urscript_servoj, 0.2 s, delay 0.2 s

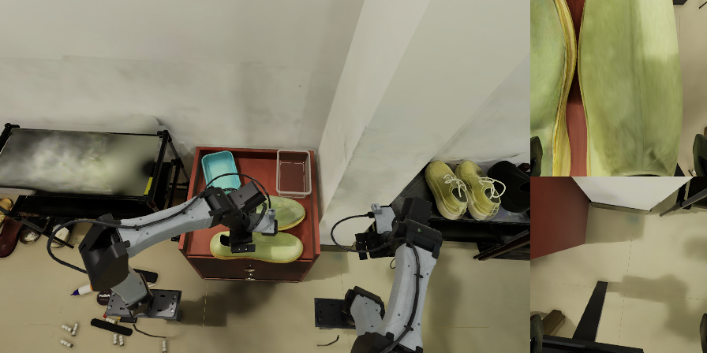R joints -22 56 54 -76 -8 -31, 167 -354 529, 25 4 -97, 17 -99 0, 97. L joints -54 96 75 -52 9 33, 194 -2 491, 3 -32 -95, -100 -3 -2, 96. Camera -103 -37 1345, 50 0 -86, 5 -100 2
servoj([-0.3922, 0.9762, 0.9500, -1.3290, -0.1359, -0.5471]) # right
rq_move(2) # right
servoj([-0.9451, 1.6779, 1.3051, -0.9115, 0.1564, 0.5741]) # left
rq_move(6) # left

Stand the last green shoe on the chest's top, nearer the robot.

rq_move(0) # right
servoj([-0.7558, 1.4212, 1.3162, -1.1719, 0.2120, 0.6064]) # left
